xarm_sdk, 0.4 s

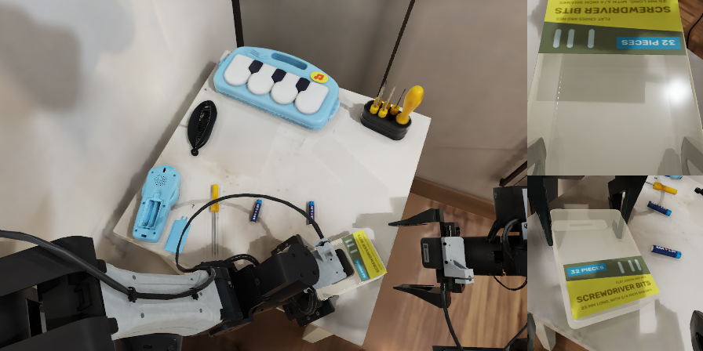R 170 -148 70, 9 87 -49, 95 7 30, 98. L 146 -24 22, 31 -64 -71, -91 -42 -2, 83. Camera 7 58 709, 43 3 -90, 4 -100 -2
right.set_servo_cartesian([169.9, -147.9, 70.2, 148.9, -55.2, 120.7])
right.set_gripper_position(850)
left.set_servo_cartesian([145.6, -23.9, 22.4, -178.5, -45.1, -66.3])
left.set_gripper_position(719)

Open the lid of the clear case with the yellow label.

right.set_servo_cartesian([172.7, -141.8, 67.6, 151.7, -56.4, 120.4])
left.set_servo_cartesian([139.8, -11.5, 14.5, -180.6, -45.8, -74.5])
left.set_gripper_position(660)
